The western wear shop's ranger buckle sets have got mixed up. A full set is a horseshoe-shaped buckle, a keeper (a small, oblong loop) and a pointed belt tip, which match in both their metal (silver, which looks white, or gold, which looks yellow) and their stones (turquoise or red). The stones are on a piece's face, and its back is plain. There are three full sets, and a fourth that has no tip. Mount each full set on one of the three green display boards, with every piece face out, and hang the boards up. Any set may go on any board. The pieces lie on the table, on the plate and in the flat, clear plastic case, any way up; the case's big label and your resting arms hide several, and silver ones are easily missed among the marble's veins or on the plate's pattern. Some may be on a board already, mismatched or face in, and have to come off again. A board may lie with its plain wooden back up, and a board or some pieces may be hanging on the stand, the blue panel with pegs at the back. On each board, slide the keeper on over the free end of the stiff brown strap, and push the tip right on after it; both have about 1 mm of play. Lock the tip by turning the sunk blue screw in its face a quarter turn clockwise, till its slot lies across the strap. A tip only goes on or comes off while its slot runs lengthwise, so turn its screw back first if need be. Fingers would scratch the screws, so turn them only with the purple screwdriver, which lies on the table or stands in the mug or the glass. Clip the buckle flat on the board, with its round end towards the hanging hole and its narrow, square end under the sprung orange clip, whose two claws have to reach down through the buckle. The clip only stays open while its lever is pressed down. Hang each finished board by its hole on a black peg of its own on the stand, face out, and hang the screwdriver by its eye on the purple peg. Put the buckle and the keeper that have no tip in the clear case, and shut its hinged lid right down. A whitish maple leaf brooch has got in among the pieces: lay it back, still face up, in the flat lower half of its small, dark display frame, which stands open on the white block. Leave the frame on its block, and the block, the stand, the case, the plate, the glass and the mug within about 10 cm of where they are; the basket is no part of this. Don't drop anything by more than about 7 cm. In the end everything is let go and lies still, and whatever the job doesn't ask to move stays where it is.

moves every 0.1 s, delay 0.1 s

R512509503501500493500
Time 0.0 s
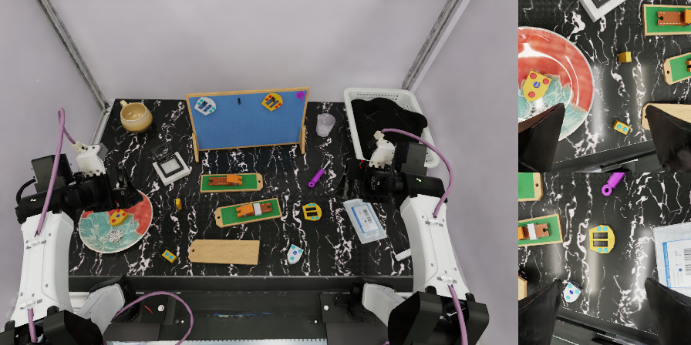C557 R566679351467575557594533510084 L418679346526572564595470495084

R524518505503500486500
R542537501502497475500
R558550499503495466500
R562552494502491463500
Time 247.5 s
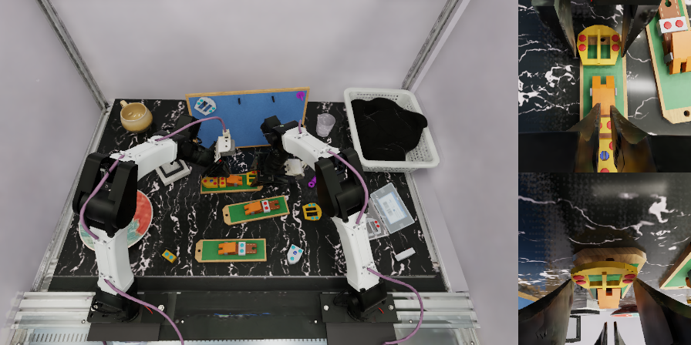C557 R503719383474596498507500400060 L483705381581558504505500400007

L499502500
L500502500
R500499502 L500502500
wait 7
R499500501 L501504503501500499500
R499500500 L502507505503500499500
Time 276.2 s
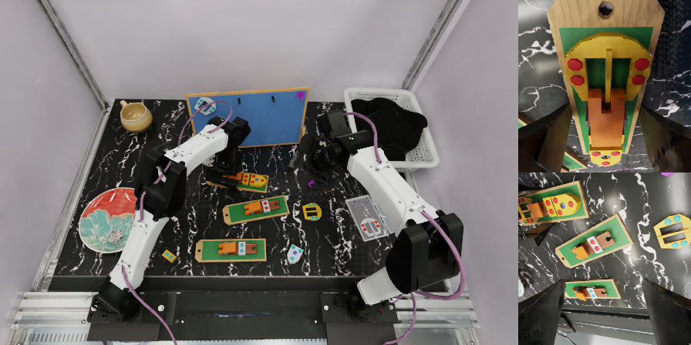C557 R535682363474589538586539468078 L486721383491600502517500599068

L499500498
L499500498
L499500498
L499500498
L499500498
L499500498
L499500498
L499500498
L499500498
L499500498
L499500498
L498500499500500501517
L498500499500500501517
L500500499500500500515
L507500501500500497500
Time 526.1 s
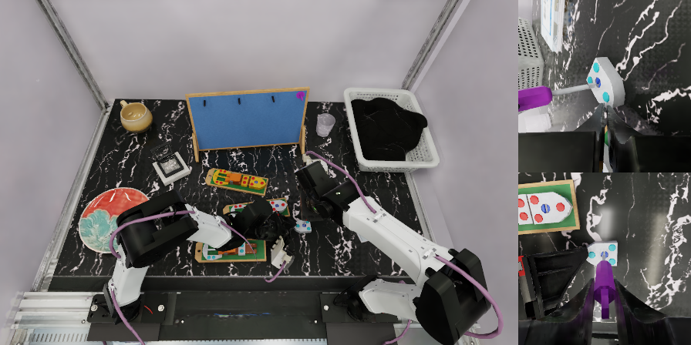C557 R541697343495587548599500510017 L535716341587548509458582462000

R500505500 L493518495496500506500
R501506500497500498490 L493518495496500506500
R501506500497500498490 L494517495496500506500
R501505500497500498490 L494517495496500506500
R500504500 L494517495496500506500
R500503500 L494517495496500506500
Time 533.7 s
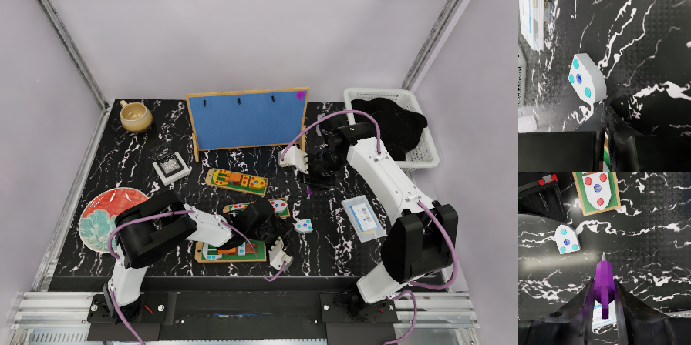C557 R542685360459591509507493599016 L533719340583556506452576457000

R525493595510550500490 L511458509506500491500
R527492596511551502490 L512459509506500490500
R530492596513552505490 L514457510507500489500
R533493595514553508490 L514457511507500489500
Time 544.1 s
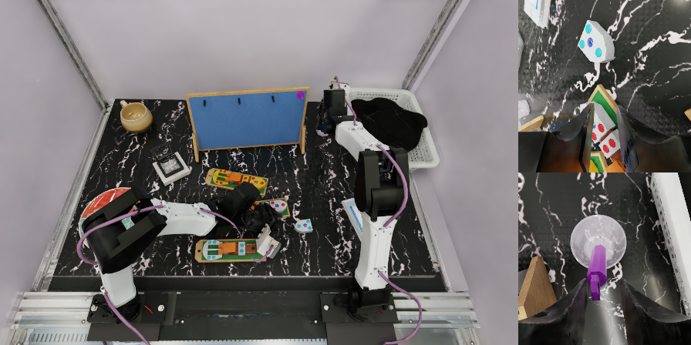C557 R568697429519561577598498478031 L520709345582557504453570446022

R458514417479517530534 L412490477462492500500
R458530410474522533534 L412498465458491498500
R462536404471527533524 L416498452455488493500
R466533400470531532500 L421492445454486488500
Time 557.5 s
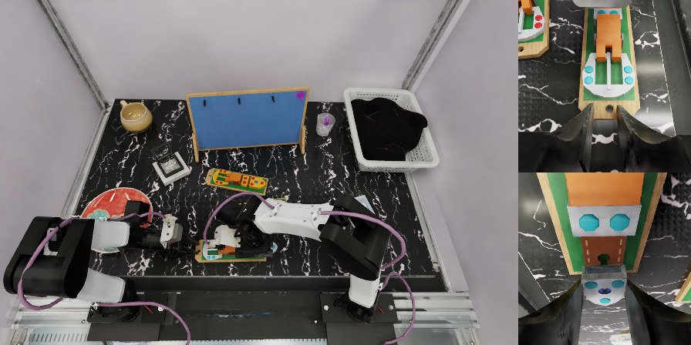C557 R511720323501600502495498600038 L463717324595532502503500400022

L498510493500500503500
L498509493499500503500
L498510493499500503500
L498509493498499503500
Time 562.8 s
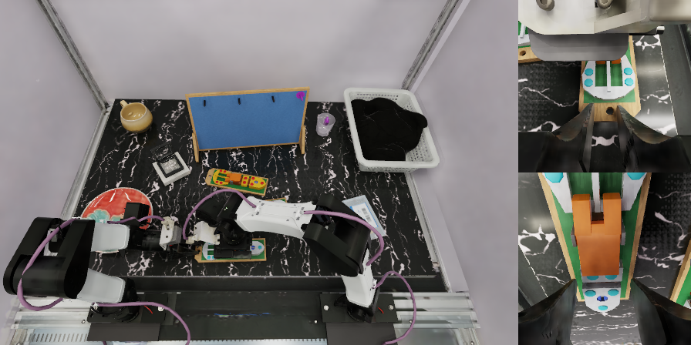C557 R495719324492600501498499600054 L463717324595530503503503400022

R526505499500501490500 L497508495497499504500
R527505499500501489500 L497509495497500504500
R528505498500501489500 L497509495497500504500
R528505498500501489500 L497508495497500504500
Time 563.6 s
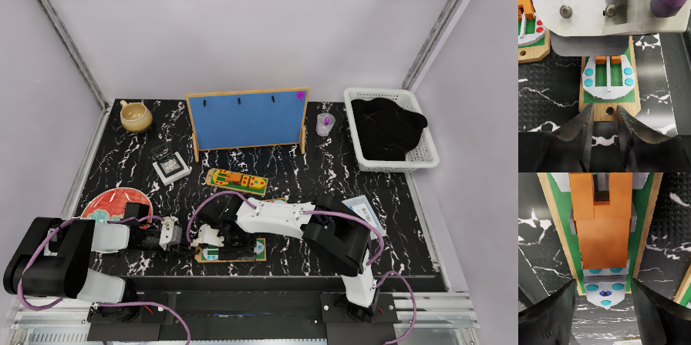C557 R500720323499600501498499600054 L463717324595530503502503400022

L497508495497499504500
L497508495497499504500
L497508495496499504500
L497508495497500505500
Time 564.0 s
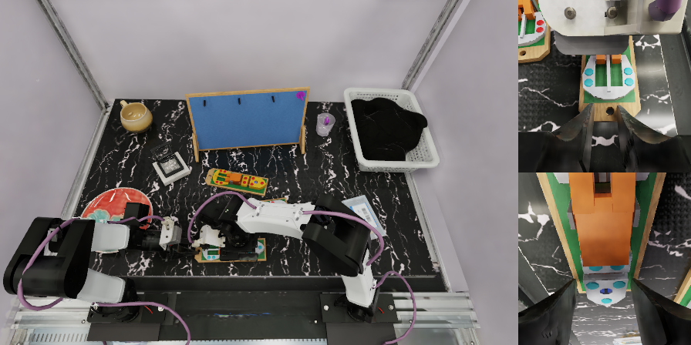C557 R501720323500600501498499600054 L463717324595530503502503400022

L497508495497500504500
L497508495497499504500
L497508495497499504500
L497508495497499504500
L497508495497500505500
L497508495497500504500
R503492498499499499500 L498503494496500503500
R507484496498499497500 L499498493495500501500
R503469502500501499500 L499490492495500501500
R498454508503503502500 L499483492494500501500
R490448537511515510500 L500475499498500500500
R490448561518526516500 L502468507503501498500
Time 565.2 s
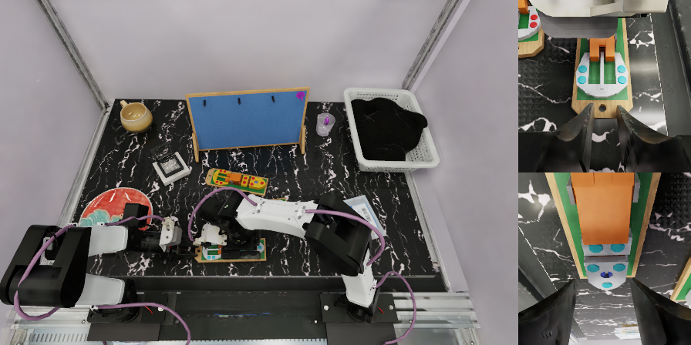C557 R502715323503600499500501600054 L462716321594533503503500400022

R501456581521538518491 L503473508504501497500
R509463590522545519491 L503481505502501497500
R512467588522545519493 L503488501500501497500
R512466585523543519500 L503490501500501497500
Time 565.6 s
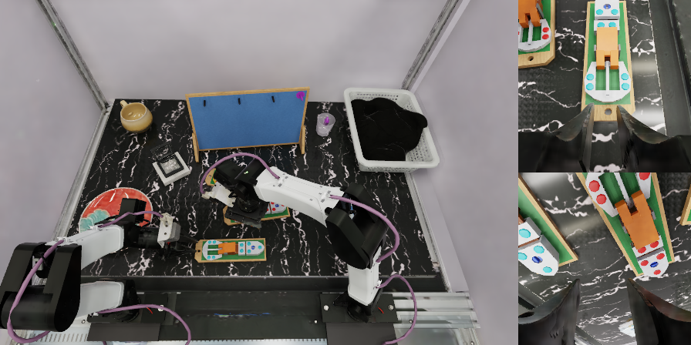C557 R507705345494599515535488593046 L462711323594533504503503400022

R516464584524541520500 L503490503501501497500
R521462586525540520500 L503490503501501497500
R529461586526539519500 L503490504501501497500
R534460587526538518500 L503491503502501497500
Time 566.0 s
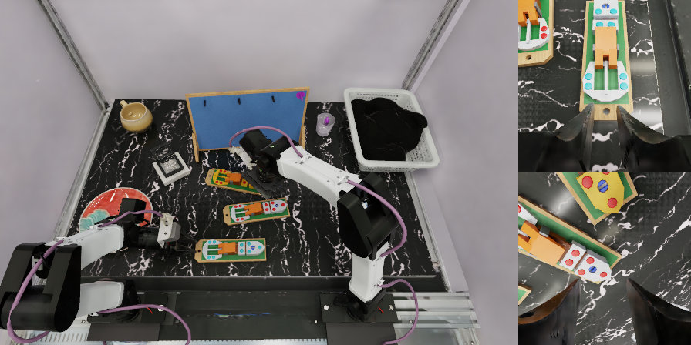C557 R517701368493594533570481569045 L462710323594534504503502400022

R540459584527536517500 L503493501501501497500
R545460582527535516500 L502495499500501497500
R550462576526533514500 L502496499
R551463572525531512500 L501498499
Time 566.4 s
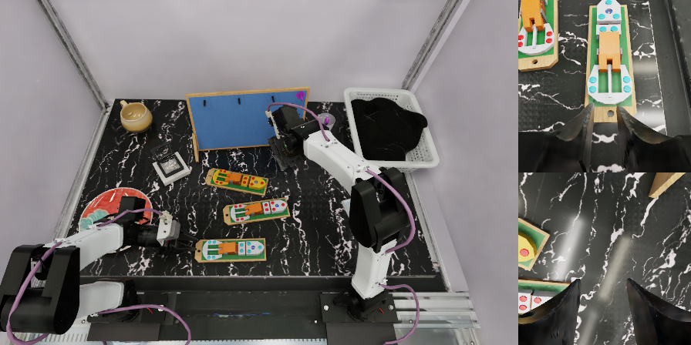C557 R534695389499586550592481535045 L462709324595532504503503400022

R556464571525531511500
R561468571525531510500
R555482572522526509500
R547493572519522507500
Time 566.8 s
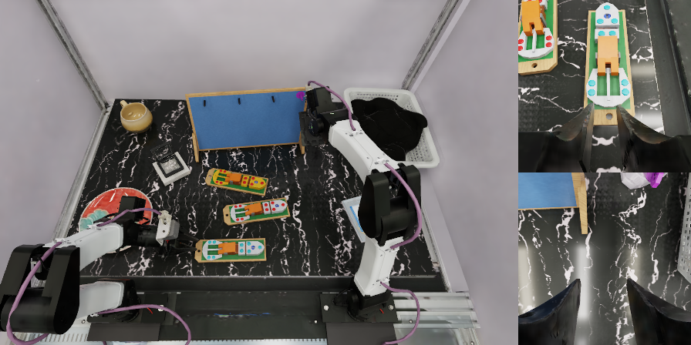C557 R555688405510577563599485503045 L463708324595531503503503400022

R526502565515514505500
R511505558512509503500
R501498541510505502500
R498489529510503502500
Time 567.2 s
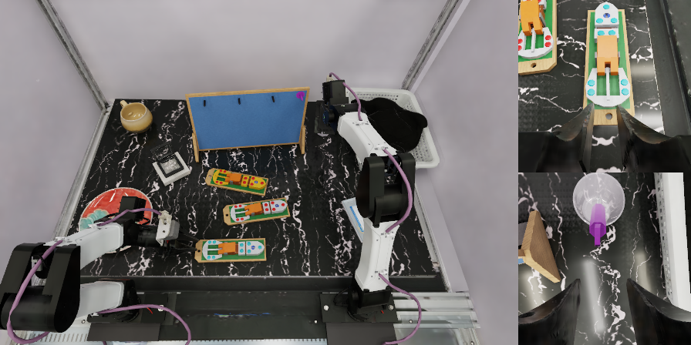C557 R566694420517574565599489487045 L463708323595531503502503400022

R497483520510502502500
R497481518510502502500
R497481518510502502500
R497481518510502502500
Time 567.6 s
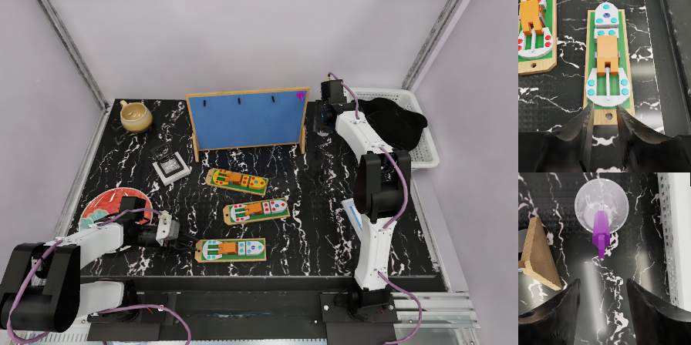C557 R566695422517574565599489487045 L463708323595531503502503400022

R497483517509502501500
R498488512507502501500
R499495506503501500500
hold
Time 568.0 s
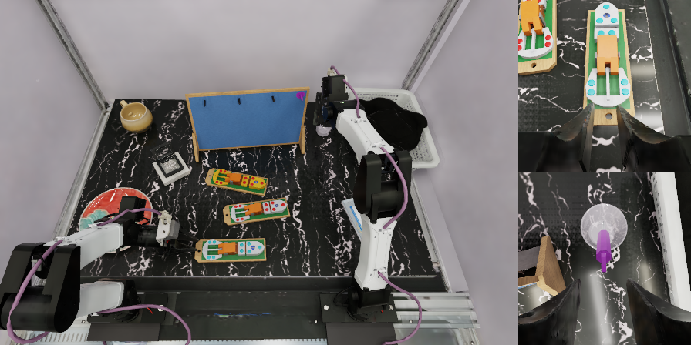C557 R565690426517568571598492484045 L463708323595531503502503400022

R499503499
R499503499
R500503499
R500504498
R500504498
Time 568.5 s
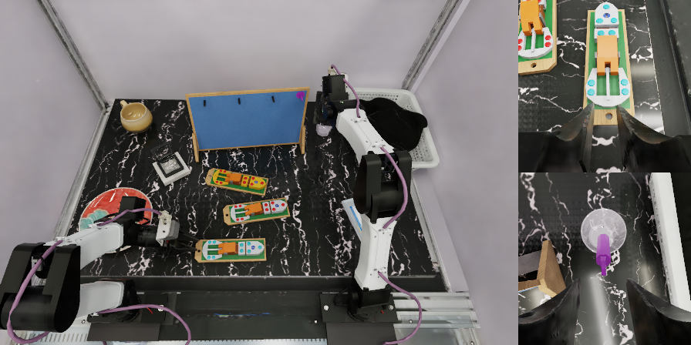C557 R566689427518567572598492484045 L463708323595531503502503400022

R500503498
R500503498
R500502497
R500501498
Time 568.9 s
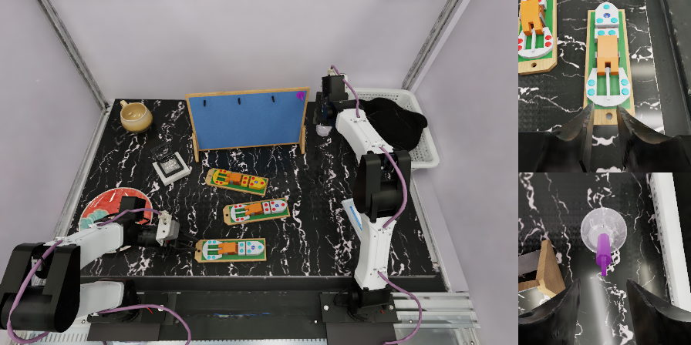C557 R566690427518568571598492484045 L463708323595531503502503400022

R500501498
hold
hold
hold
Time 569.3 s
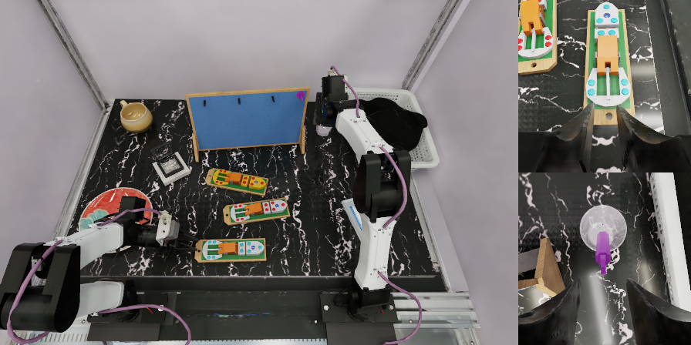C557 R566690426518568571598491484045 L463708323595531503502503400022

hold
R501503504501500500500
R501506508
R502513513
R502518518
R503519518
R504516518503500500500
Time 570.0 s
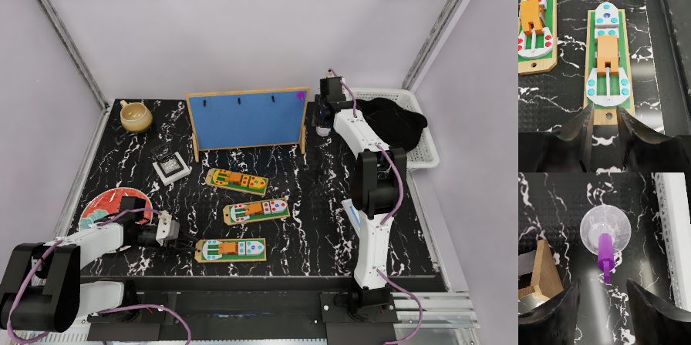C557 R565695428518570569598491484045 L463708323595531503502503400022

R505511518504500501500
R506507519505500501500
R506503517505500501500
R505502514504499501500
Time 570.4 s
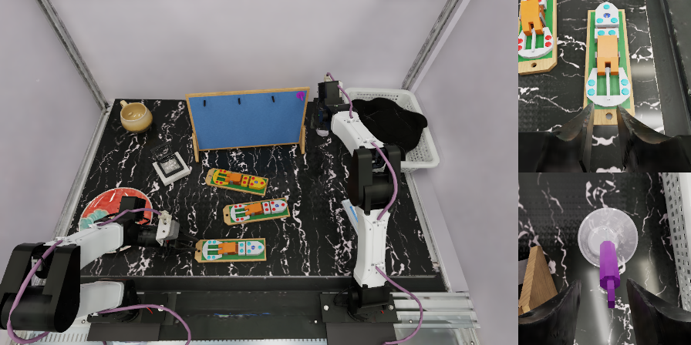C557 R566701431519570569598491483045 L463708323595531503502503400022

R503499511504499500500
R501497510504499500500
R501496508504499500500
R501496508503499500500
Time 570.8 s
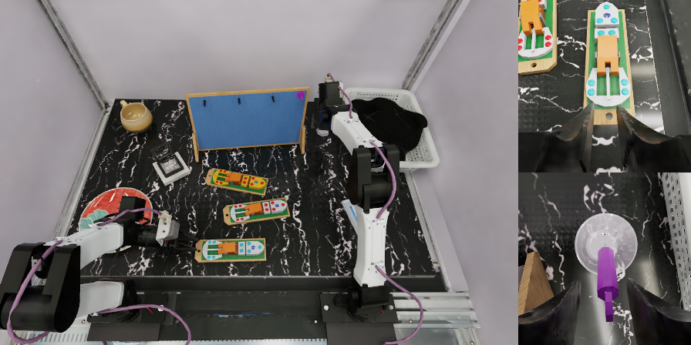C557 R567703433519570569598491483045 L463708323595531503502503400022

R501497507503499500500
R501497507503499500500
R501498505
R501499503
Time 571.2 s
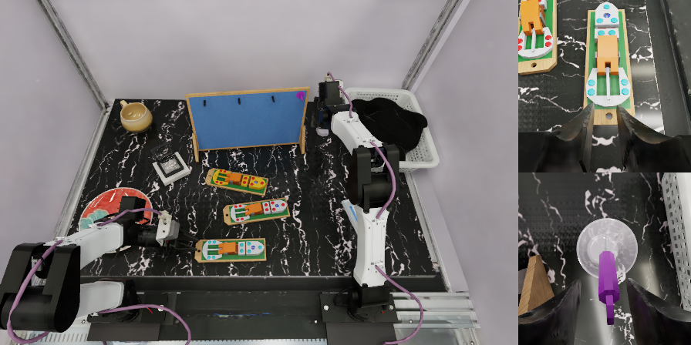C557 R567702434519569570598491483045 L463708323595531503502503400022

R501500502
hold
R500502499
R499502499
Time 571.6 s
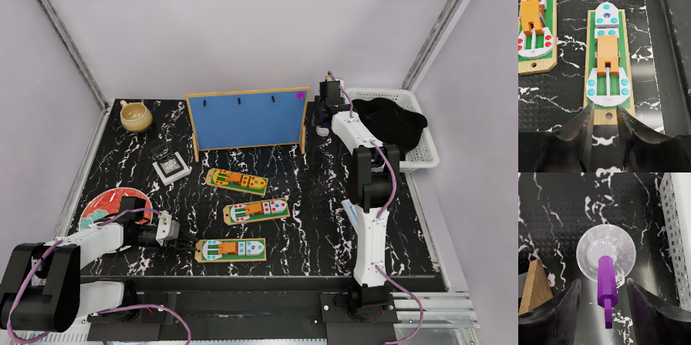C557 R567701435519567571598491483045 L463708323595531503502503400022

R499501499
R499502499
hold
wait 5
R500501499499500500463
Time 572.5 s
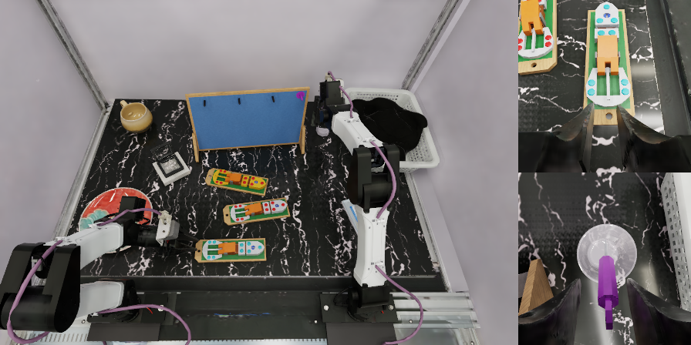C557 R567701435518568571598491483045 L463708323595531503502503400022

R500501499499500500463
R500500499499500500474
R500500499500500500492
R500500499500500500492
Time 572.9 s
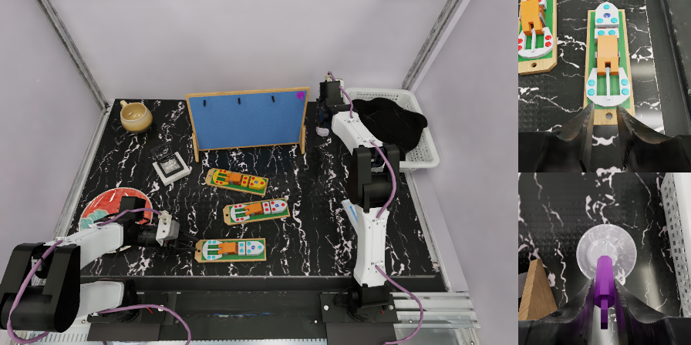C557 R567702435518568571598491483017 L463708323595531503502503400022

R500500499500500500492
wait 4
R500498497499500500490 L498504496499500501500
R500496495498500500490 L497509491497499502500
R499489492 L497508492497499502500
R499482489 L498507492497500502500
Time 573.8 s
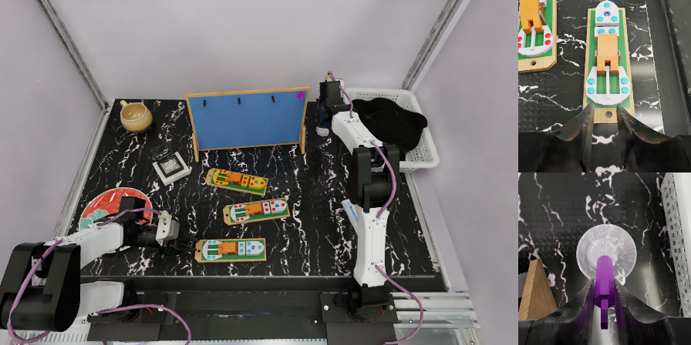C557 R567702435518568571598491483016 L462709323595531504503502400022

R498475487 L499506492
R498467485 L499506492
R497461486498500500490 L499505493
R496454488 L499505493
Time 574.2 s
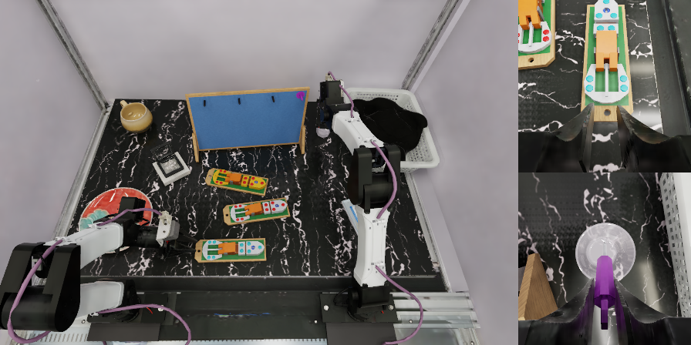C557 R567701432518570569598490484016 L462709323595533503503501400022

R496448491 L500504494
R497444492503500500490 L500504495
R497442492504500501490 L500502496
R496441493505500501490
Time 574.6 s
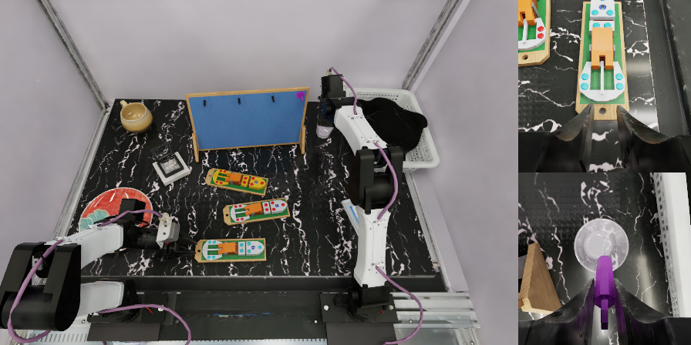C557 R568696430519573566598489484016 L462710322594533503503500400022

R496442491505500501490
R495443491505500501490
R491445489505499501490
R486447487504497501490
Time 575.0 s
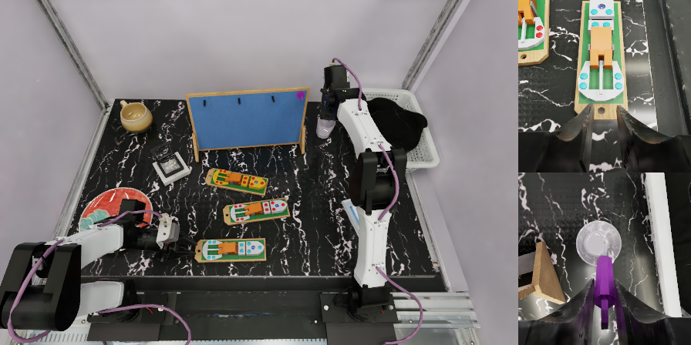C557 R568687429519572566598489484016 L462711321594533503503499400022

R474451477502493500490
R462453470501489500490
R450456456499484499490
R444461444497480499490
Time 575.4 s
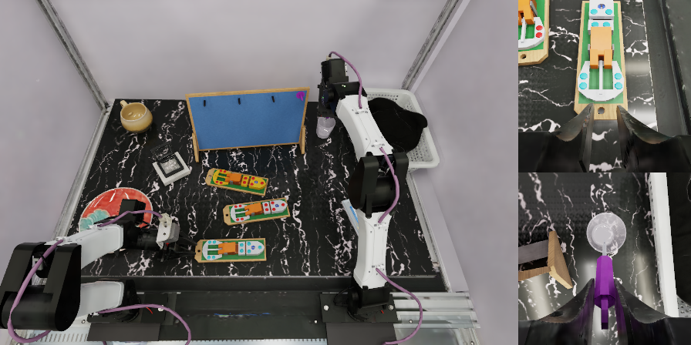C557 R562680424515573566599489489016 L462711321594533503503499400022

R440471434494476497490
R439477431492473497490
R438484429491471496490
R438490427490469496490
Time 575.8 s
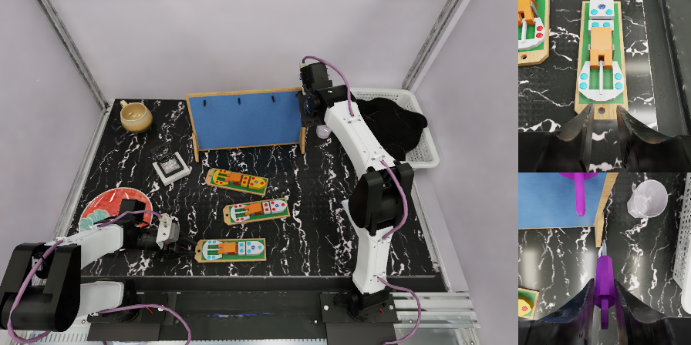C557 R543673407502577563598487513016 L462710321594533503503500400022

R441494424489467495490
R444495421489466495490
R449495418489465495490
R452496415489464494490
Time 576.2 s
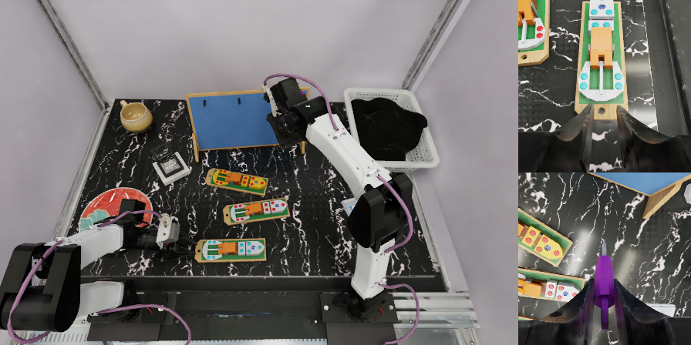C557 R523674386487584552588486545016 L462710321594533503503500400022

R459497413489463494490
R464498413489463495490
R471500408488461494490
R476500404488460494490
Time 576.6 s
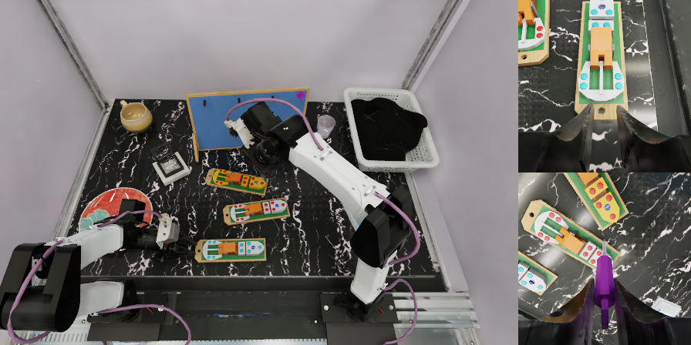C557 R507676362476590535565488575016 L462710321594533503503500400022

R482504407488458495490
R488509412488457495490
R495516431489459496490
R498522446491461497490
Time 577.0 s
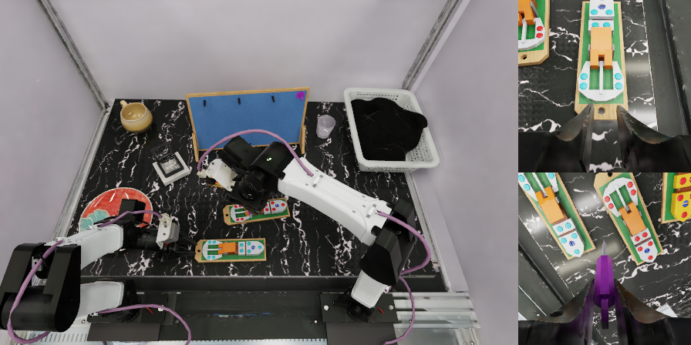C557 R499680336471595514528495596016 L462710321594533503503500400022

R501524464494470498490
R502522476496478500490
R500514486498486502490
R500509490499491502490
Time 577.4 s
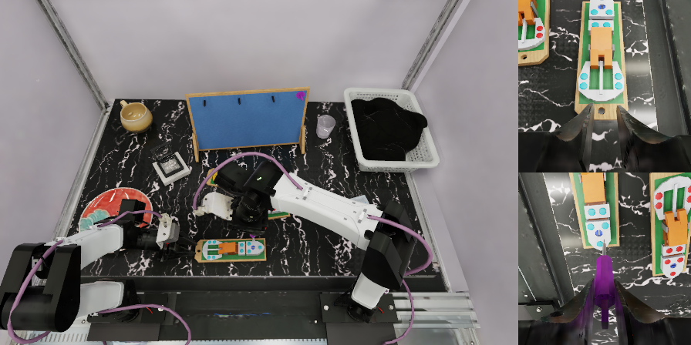C557 R501690325476597499502502600016 L462710321594533503503500400022

R499502492500494503490
R499498492500496503490
R499494492500497503490
R498493492500497503490
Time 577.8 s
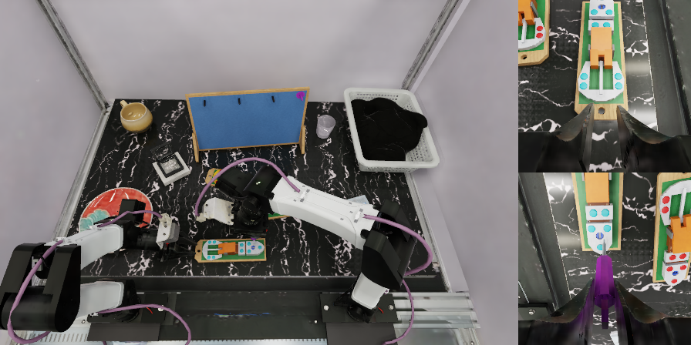C557 R501693325476597498498502600016 L462710321594533503503500400022

R499492492500497503490
R499492491499497502490
R500493492499498502490
R500496494
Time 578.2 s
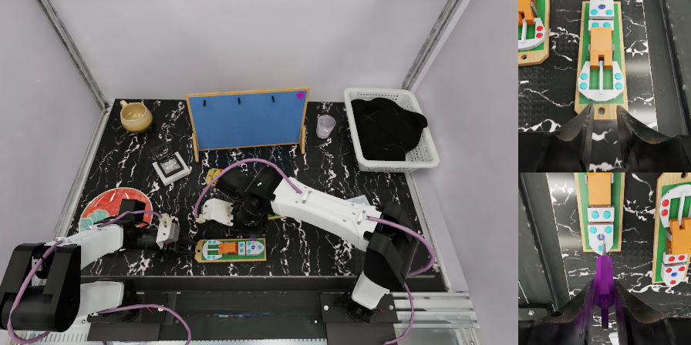C557 R500692324474597498496501600016 L462710321594533503503500400022

R502499497
R502501498
R503501498
R503501499
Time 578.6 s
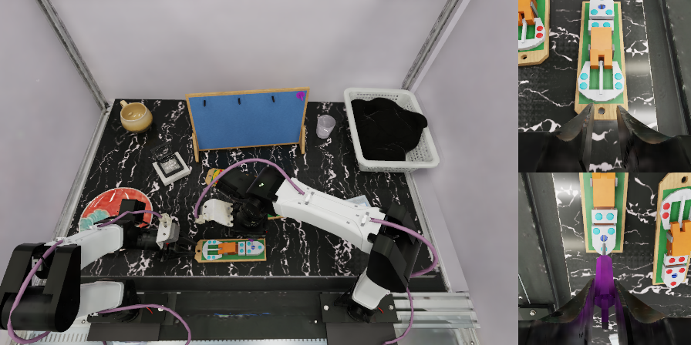C557 R500691323473596497495502600016 L462710321594533503503500400022

R502501499
hold
hold
hold
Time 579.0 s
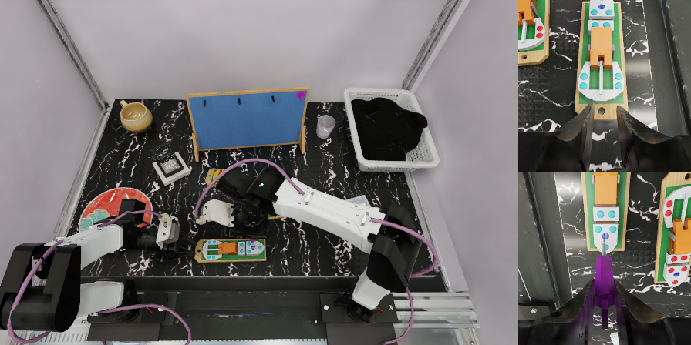C557 R501691323474596496495502600016 L462710321594533503503500400022

hold
R497504503501500501490 L501503505504500499500
R495506504503501502490 L502506509507500499500
R496509504503501502490 L503513510507500499500
R496510503503501502490 L503518511505500499500
R497507504503501502490 L501520508502500501500
R498505504503501502490 L500520504500499502500
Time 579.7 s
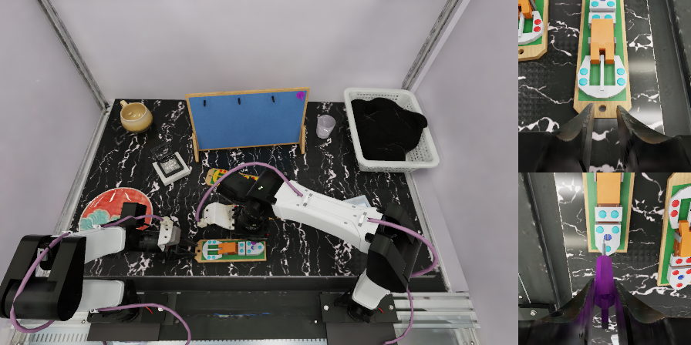C557 R501694322475597496495503600016 L462715322594533504504501400022

R497502504503501503490 L499514502500499503500
R497500504503501503490 L498513500499499503500
R496497505503501503490 L497513500498499504500
R495497505503501503490 L497513499498499505500
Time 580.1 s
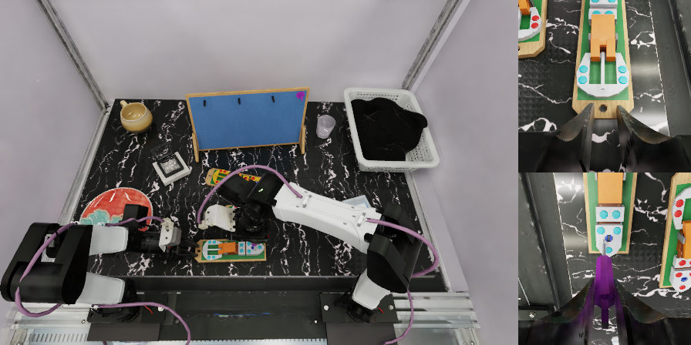C557 R502695322475597496495503600016 L462717322595530503503501400022

R496497505503501502490 L496513500499499506500
R496498505503501502490 L496513499499499507500
R498498504 L496513499498499507500
R499499503 L496513499498499507500
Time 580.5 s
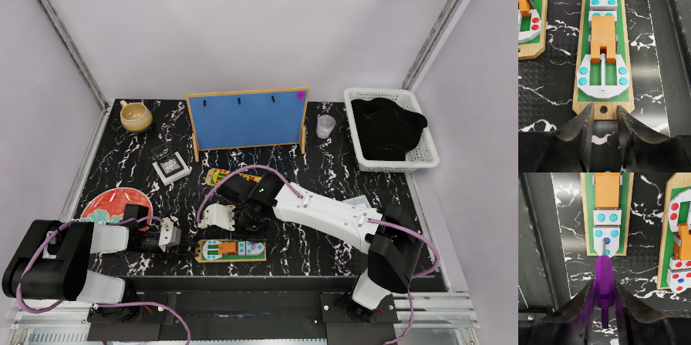C557 R501695322473596497495502600016 L463717322596529503503501400022

L496513499498499507500
L496513499498499507500
L496513499498499507500
L496513499498499507500
